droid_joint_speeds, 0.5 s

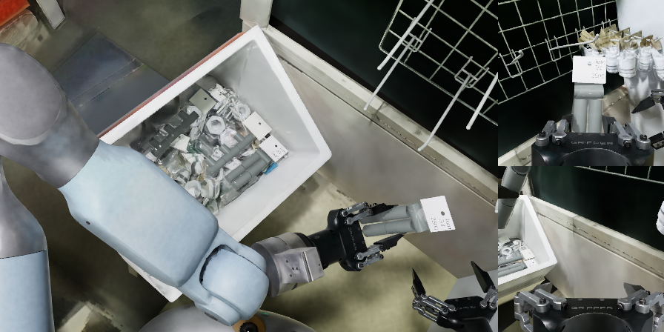R joints -110 77 71 136 18 -33 -39, 303 -316 576, 78 25 -57, 29 -96 -2, 104. L joints 130 76 -83 -132 -92 -10 -52, 340 -202 699, 49 -78 -39, -87 -44 -21, 42. Camera 164 -2 1520, 26 5 -96, 18 -98 0

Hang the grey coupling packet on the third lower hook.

[0.00, 0.00, 0.00, 0.00, 0.00, 0.00, 0.00, 0.00, 0.17, 0.06, -0.24, 0.04, -0.06, 0.19, -0.19, 1.00]
